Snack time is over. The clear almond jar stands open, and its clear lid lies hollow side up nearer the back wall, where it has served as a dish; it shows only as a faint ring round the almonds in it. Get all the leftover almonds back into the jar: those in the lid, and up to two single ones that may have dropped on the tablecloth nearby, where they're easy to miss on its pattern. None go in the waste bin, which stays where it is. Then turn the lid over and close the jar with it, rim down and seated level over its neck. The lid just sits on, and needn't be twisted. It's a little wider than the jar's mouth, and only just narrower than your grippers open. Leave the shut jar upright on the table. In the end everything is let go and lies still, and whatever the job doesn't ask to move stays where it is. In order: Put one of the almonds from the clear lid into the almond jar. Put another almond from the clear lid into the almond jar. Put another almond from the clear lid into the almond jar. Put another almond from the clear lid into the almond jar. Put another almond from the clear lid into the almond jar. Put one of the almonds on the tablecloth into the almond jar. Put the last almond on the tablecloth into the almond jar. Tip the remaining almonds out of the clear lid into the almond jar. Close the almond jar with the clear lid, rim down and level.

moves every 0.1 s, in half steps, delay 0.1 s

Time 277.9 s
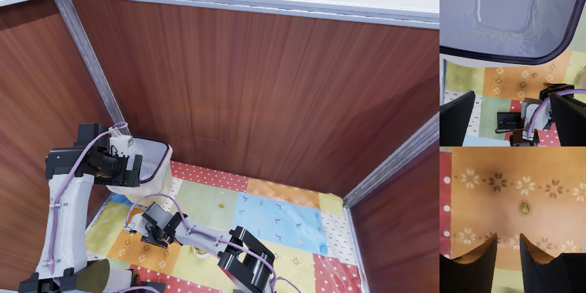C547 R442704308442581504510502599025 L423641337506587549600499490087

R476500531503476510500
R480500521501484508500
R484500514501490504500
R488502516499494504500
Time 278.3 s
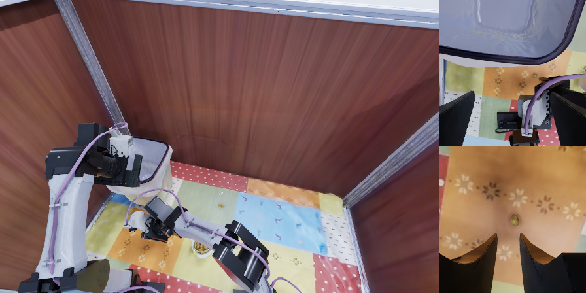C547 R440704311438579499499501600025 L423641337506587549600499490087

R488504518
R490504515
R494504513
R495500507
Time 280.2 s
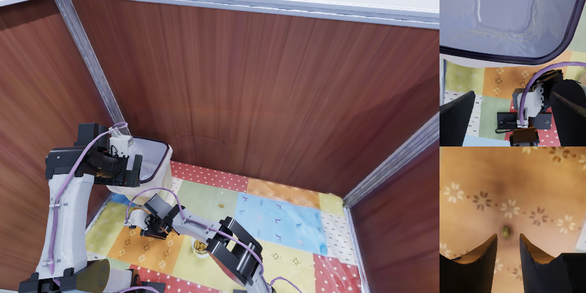C547 R437707314436577497497501600025 L423641337506587549600499490087

R501520494
R501526492
R505524489
R508528487499502494500
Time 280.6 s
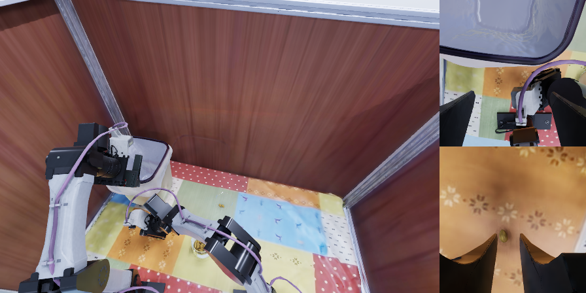C547 R436708315435576498497500600025 L423641337506587549600499490087

R510530487499502494500
R514538486497502492500
R518540484497502490500
R520542481497502490500
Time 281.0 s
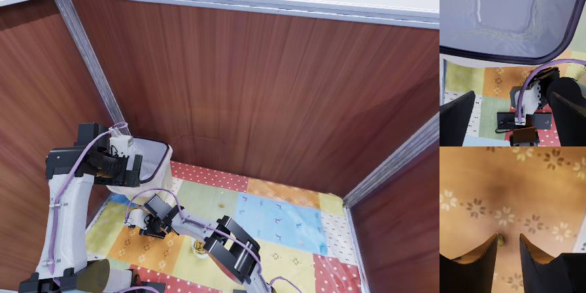C547 R435709316434575498497499600025 L423641337506587549600499490087

R520538481497502490500
R520538483497502490500
R520540483497502490500
R520540483497502490500
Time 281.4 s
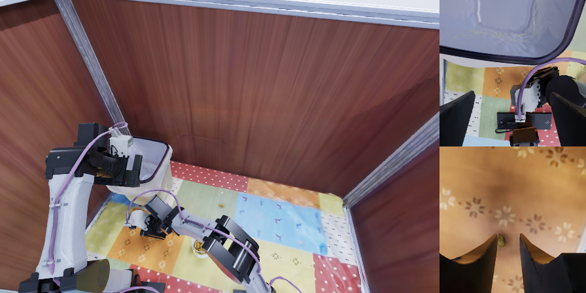C547 R435710316434575498497499600025 L423641337506587549600499490087

R522538483497502490500
R520536483497502490500
R520534483497502492500
R520532483497502492500
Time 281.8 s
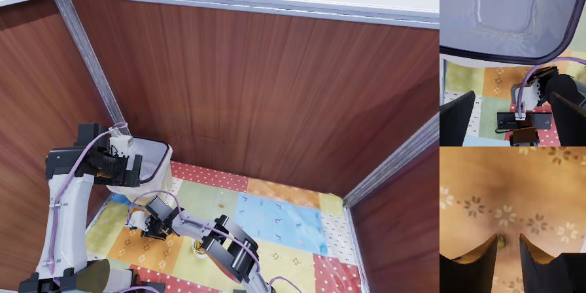C547 R435712315434576498497500600025 L423641337506587549600499490087

R520530483497502490500
R518526486497502490500
R518526486497502492500
R518526486497502492500
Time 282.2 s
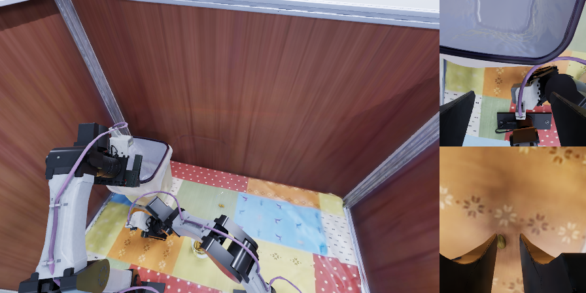C547 R435713315435576498497500600025 L423641337506587549600499490087

R516522486497502492500
R509512493
R500500500500500500500
hold
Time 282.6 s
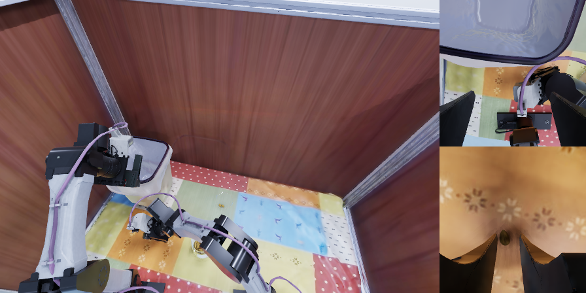C547 R437715314436577497497501600025 L423641337506587549600499490087

R500498500
R500496498
R502494498
R502492498
R502490498
R502488498
R502488498
R502488498500500500475
R502488498500500500475
R502488498500500500489
R502488498500500500491
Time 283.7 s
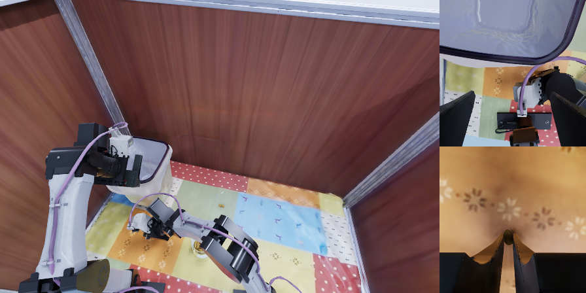C547 R437715314436577498497501600010 L423641337506587549600499490087

R500488498500500502491
R498488500500500502491
R498490500
R498490500
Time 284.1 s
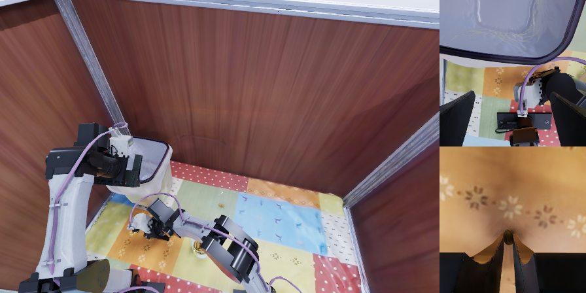C547 R438715314437578497497501600010 L423641337506587549600499490087

R496490502
R494490503
R494490501
R494490503
R496490502
R496492502
R496494501
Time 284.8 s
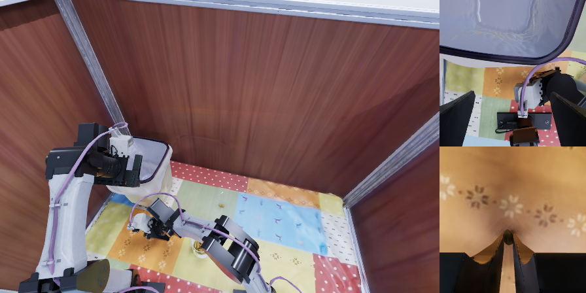C547 R438714314437578497497501600010 L423641337506587549600499490087

R496496501
R496498501
R496498501
R496498501
R496498502
R498498502
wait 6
R498494500
R500488500
R500474500
R502464498
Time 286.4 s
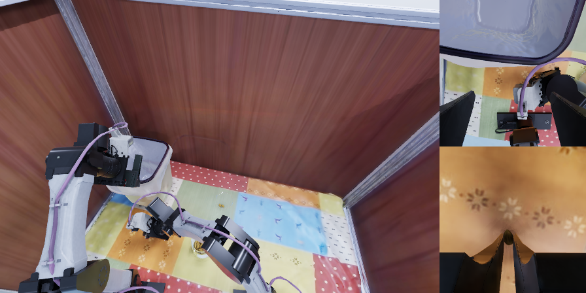C547 R437713314437577497497502600010 L423641337506587549600499490087

R514448484
R528440468502500502491
R554426449501500496491
R579430427498498488491
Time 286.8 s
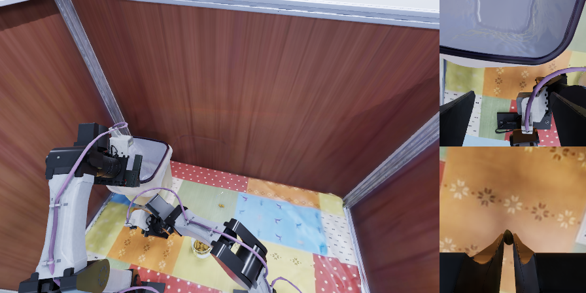C547 R439702312435576498497500600010 L423641337506587549600499490087

R595430423500498482491
R600428431502500482491
R603426440503502479491
R604426448505502477491
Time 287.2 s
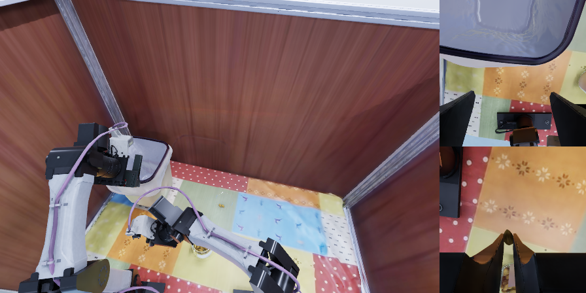C547 R454684299440580495495503600010 L423641337506587549600499490087

R602422461505500479491
R595408474510498483491
R595410486512498486491
R592418496512496486491
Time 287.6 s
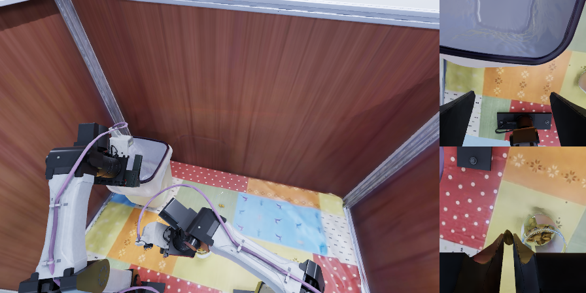C547 R472668288450586492494506600010 L423641337506587549600499490087

R584448513510498487491
R572474527511498489491
R554514541509496489491
R539540549506494487491
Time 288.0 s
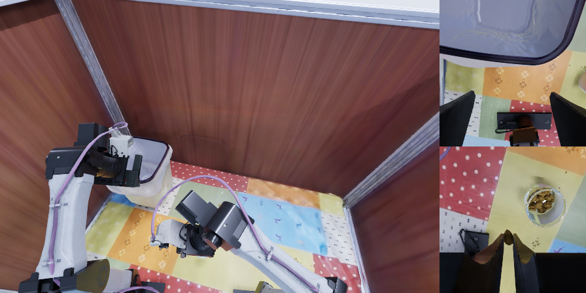C547 R486658288454588495495503600010 L423641337506587549600499490087

R518582558504494483491
R502618560501492480491
R490640562497494478491
R488650560495494474491
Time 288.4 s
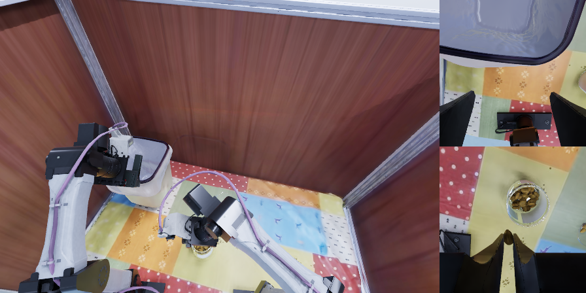C547 R486666297454589498493498600010 L423641337506587549600499490087

R494644545495496478491
R504638528495498480491
R516622512496500482491
R523610503494500483491
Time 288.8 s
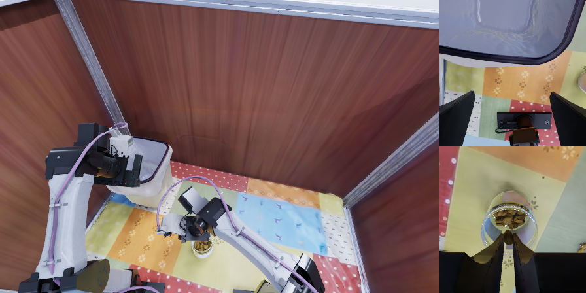C547 R481684304457590498491498600010 L423641337506587549600499490087

R526594499494500483491
R526582499494500485491
R524564499496500484491
R526552499496500484491
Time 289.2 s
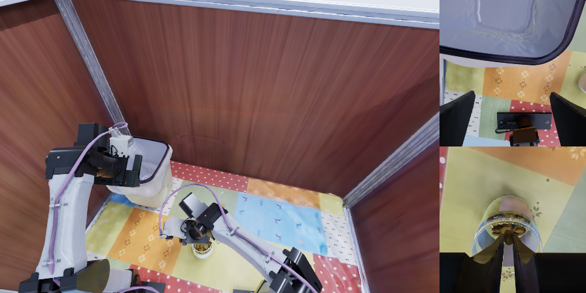C547 R481692304458591497491499600010 L423641337506587549600499490087

R524544499496500484491
R524544499496500486491
R522544499496500486491
R524542499496500486491
R520534499496500488491
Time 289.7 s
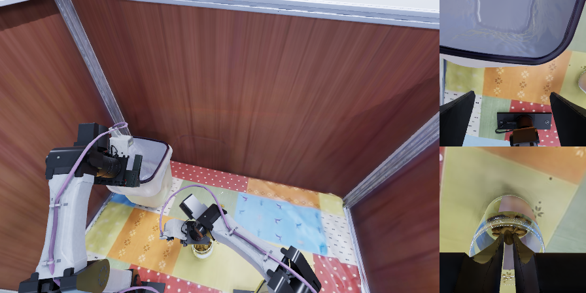C547 R482695304460592496491500600010 L423641337506587549600499490087

R512518502499502492491
R504508501
hold
hold
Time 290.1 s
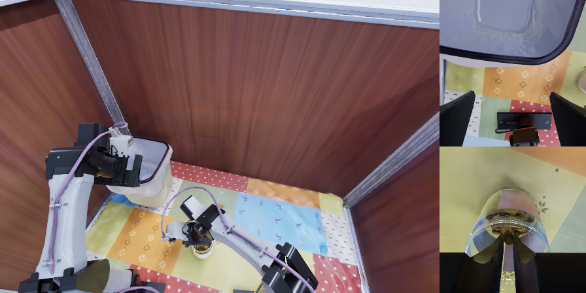C547 R484698304464593496491501600010 L423641337506587549600499490087

hold
hold
R500500498498500500514
R500500498498500500511
R500500498498500500508
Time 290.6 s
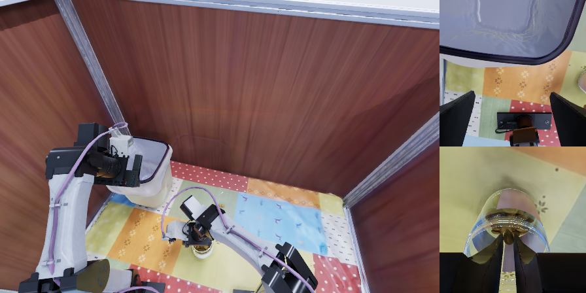C547 R485699304464593496491501600016 L423641337506587549600499490087

hold
hold
hold
R500492498
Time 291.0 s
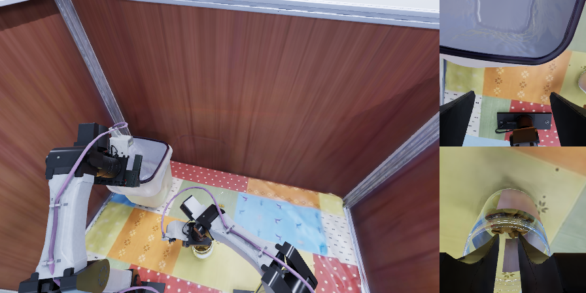C547 R485699304464593496491501600021 L423641337506587549600499490087

R500486500
R498468500
R494448503
R488416514507508509500
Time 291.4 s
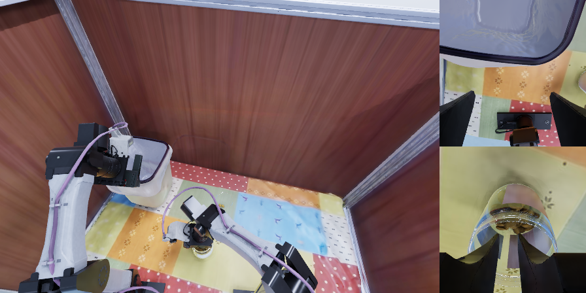C547 R486698303467594493492504600021 L423641337506587549600499490087

R485396522514516512500
R491404543522536517500
R500416564529552518500
R510442579533568520500
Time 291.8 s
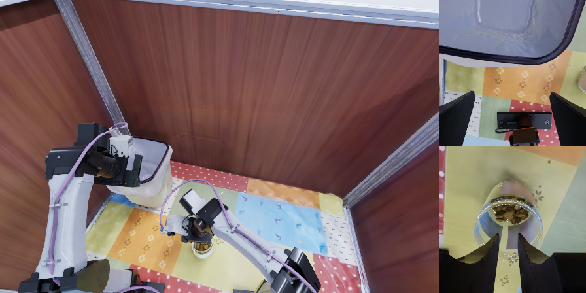C547 R485688306464593500501500600021 L423641337506587549600499490087

R515458587535578520500
R526478577533584518500
R537496566526586513500
R536504564526588513500
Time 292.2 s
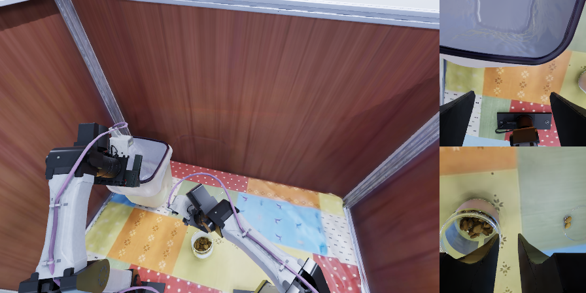C547 R485684319458585531537485592021 L423641337506587549600499490087

R537504566528590515500
R538502564530592516500
R538500562533592518500
R536502562533592518500
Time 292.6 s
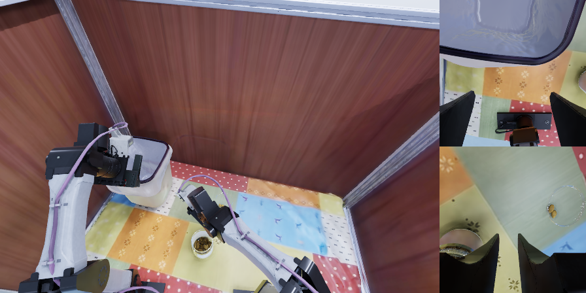C547 R489687330471576558572478566021 L423641337506587549600499490087

R536508558532592516500
R534518558530592516500
R536520558532592516500
R536518560535592518500
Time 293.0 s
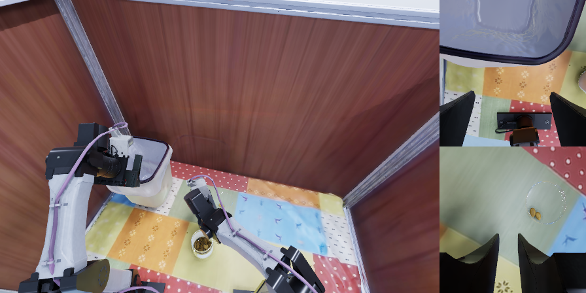C547 R492690340495565576594478525021 L423641337506587549600499490087

R534514562539592517500
R527504567541588519500
R518490576547586522500
R515484573547576520500
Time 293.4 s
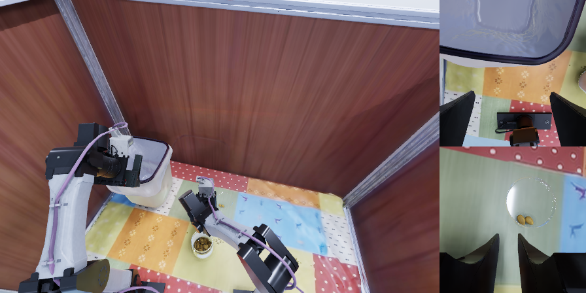C547 R498700348526557578596480482021 L423641337506587549600499490087

R517488566543566519500
R517488556538552515500
R514488549534542512500
R508480533525528507500
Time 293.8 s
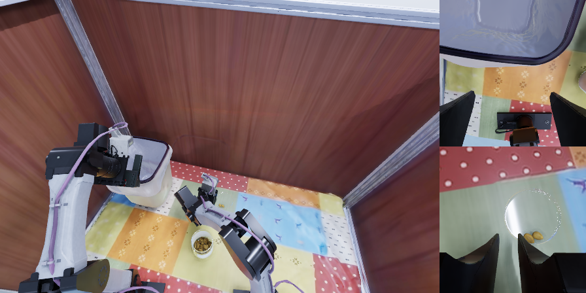C547 R499704355545549574588490453021 L423641337506587549600499490087

R503474524521518505500
R501468520519512504500
R500468518514508500500
R500468518514508500500
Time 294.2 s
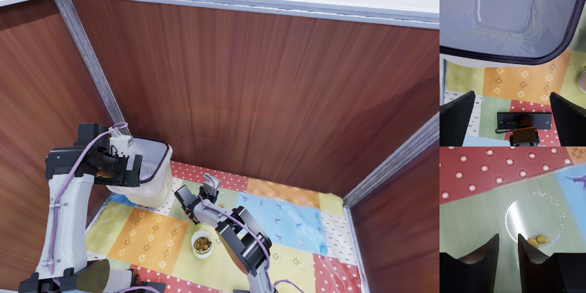C547 R500705357550547573584495446021 L423641337506587549600499490087

R500470516512506498500
R502478512510506499500
R505488505506504497500
R502494502
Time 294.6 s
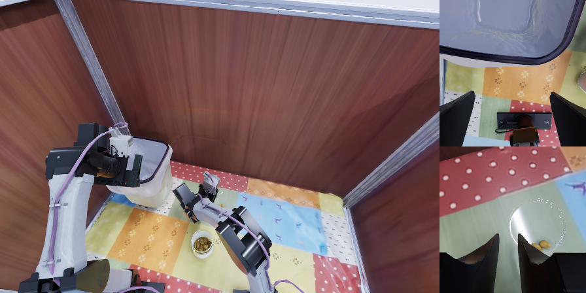C547 R500701359551543574583498444021 L423641337506587549600499490087

hold
hold
hold
hold
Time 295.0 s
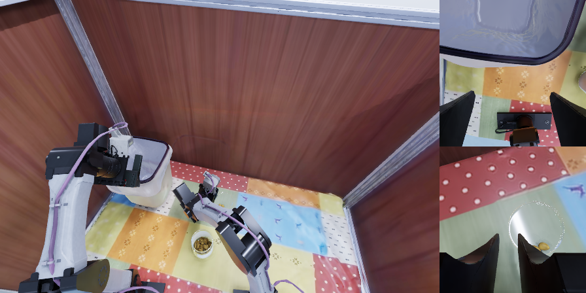C547 R500701359552542574582498443021 L423641337506587549600499490087

R508512513498506500500
R517522526498514500500
R527536537498520502500
R531542540500522502500
R520542530502516504500
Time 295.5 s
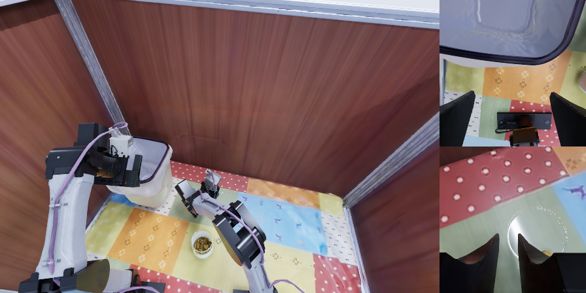C547 R503705363558543569578495437021 L423641337506587549600499490087

R510540517504508503500
R503532506
R500526502
R505522493
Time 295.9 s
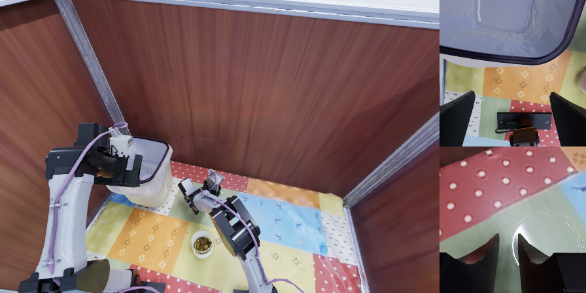C547 R505711367561543567575499433021 L423641337506587549600499490087

R509520491
R509514491
R509514491
R509514491
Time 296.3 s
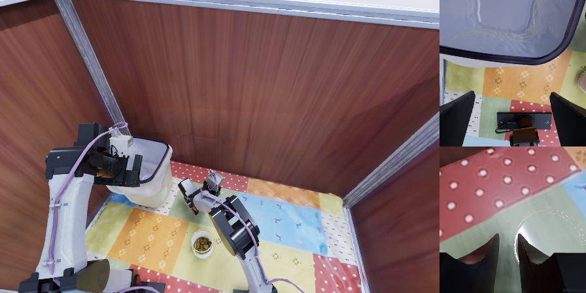C547 R504711367561543567575499433021 L423641337506587549600499490087

R509514491
R509514491
R507510493
R503504496
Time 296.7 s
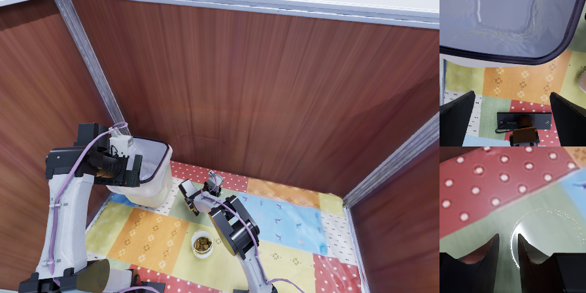C547 R505713366561543567574498433021 L423641337506587549600499490087

hold
hold
hold
R500500500500500500479
R500498500500500500479
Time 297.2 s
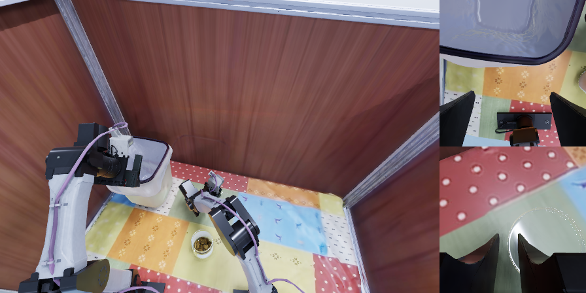C547 R505713366561543567574498433014 L423641337506587549600499490087

R500500500500500500493
hold
hold
hold
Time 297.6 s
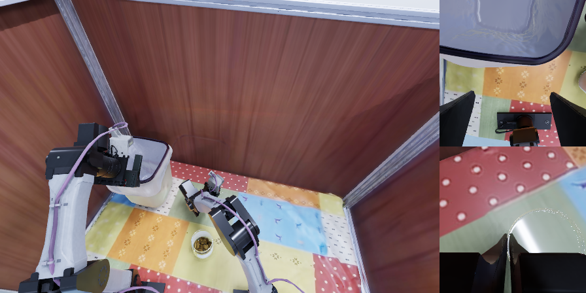C547 R506713366561542567574498433002 L423641337506587549600499490087

R500492500
R500484500
R498466496
R496446497
R478406483502494504498
R456366475507488509498
R430342457514476516498
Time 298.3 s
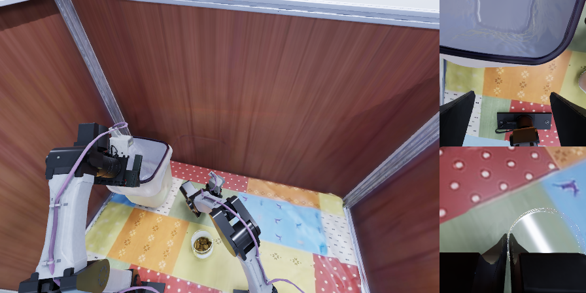C547 R509710361565543563574486434002 L423641337506587549600499490087

R409342437519464520498
R409370407512456515498
R420406383501452506498
R425434375496450501498
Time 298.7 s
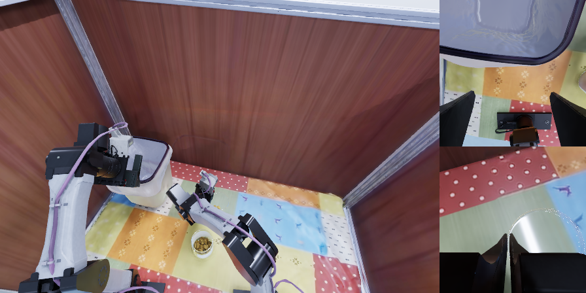C547 R496689350549541577585498447002 L423641337506587549600499490087

R425444371496450502498
R426450366495452509498
R426454366492454515498
R429460374484460530498
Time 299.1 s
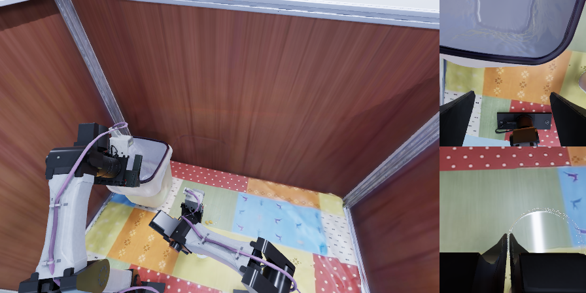C547 R484681329527543586596495472002 L423641337506587549600499490087

R432464380477468541498
R445468402468478550498
R452468422463486557498
R460466443459492560498
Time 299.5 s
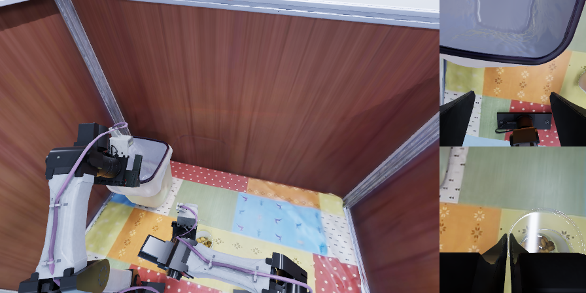C547 R475678311505556583599510488002 L423641337506587549600499490087

R466464452457494560498
R473468461455494560498
R480472470453496560498
R487478475453494558498
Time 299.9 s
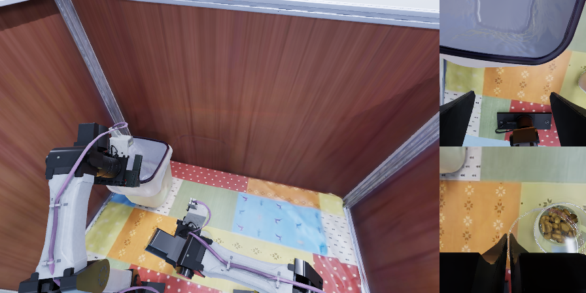C547 R473675308490568572594531484002 L423641337506587549600499490087

R493488477453492555498
R495490478453488555498
R497488480453488556498
R497486480455486556498 L517502490506498499500
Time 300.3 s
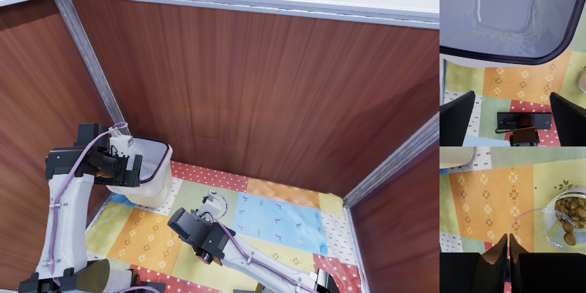C547 R475675310473577558582550471002 L423641337506587549600499490087

R497484480455484558498 L534502480512494496500
R497484478455482560498 L566502461523488491500
R497482478457482560498 L586500449532482484500
R495480476460480562498 L609504438538476469500
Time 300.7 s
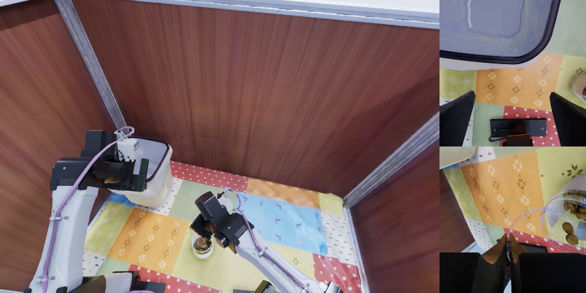C547 R479677313455579542566561456002 L432642334509582556599497488087

R495480478460480562498 L617510437541470454500
R497482478460480562498 L616516443535468441500
R498484482460480562498 L605520450527466430500
R498486482458482562498 L590520462518466423500
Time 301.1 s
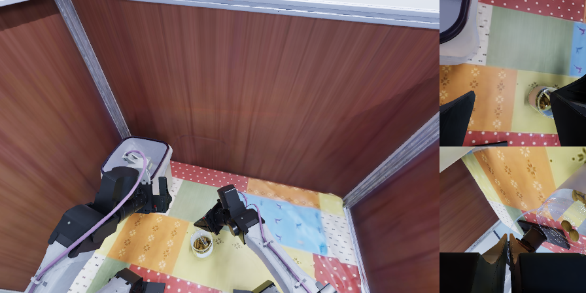C547 R482678316435571529548567444002 L456643323526561575596477485087

R500480484460482562498 L579520468512470420500
R500476484461484559498 L564518478504474423500
R500476486465486555498 L553516485499480428500
R500478484472486550498 L537514493496484438500
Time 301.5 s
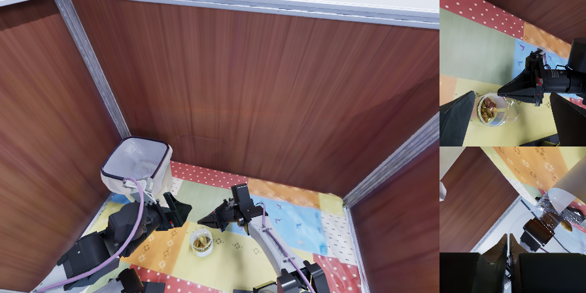C547 R485680318419556515531565430002 L472644316544537582579440485087

R500476486475488544498 L530518496493490448500
R500476484480488535498 L518514500493492461500
R500476486484490530498 L514512500492496471500
R498474486491490523498 L508508501494496483500
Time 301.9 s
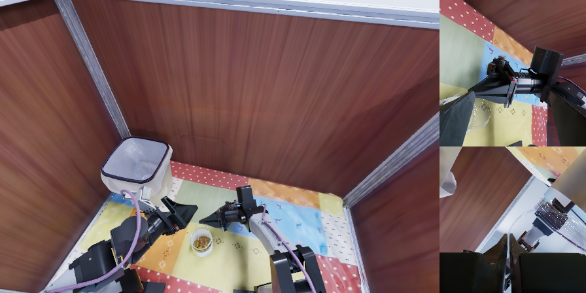C547 R485681318410543508521560423002 L478646315549524584559420489087

R496474486494492519498 L504506499497498490500
R496474486498492516498 L502504500497498494500
R496476488500492514498 L502504498
R496476488500492512498 L502506498
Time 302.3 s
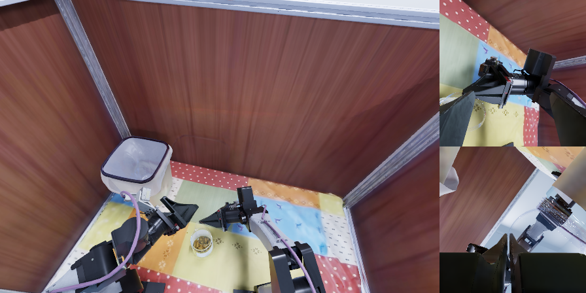C547 R485681318409540507520558421002 L478646315550524584556418490087

R496476488502492512498 L500506500
R497478490501494510498 L498506502
R497482494501496508498
R499488496503498506498
